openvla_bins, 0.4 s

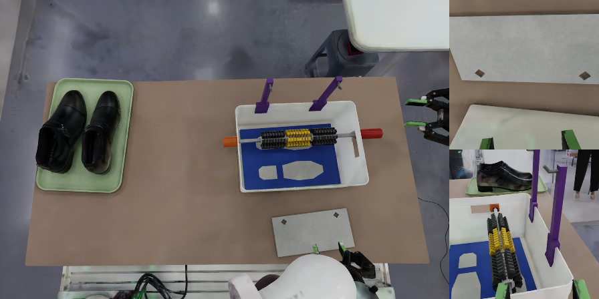R 455 -89 664, -97 -12 22, 15 -98 15, 50. L 247 238 646, 13 -20 97, -97 15 16, 50. Camera 847, 0 -23 -97

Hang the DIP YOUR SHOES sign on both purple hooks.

128 128 128 128 128 128 154 129 106 168 120 113 131 156
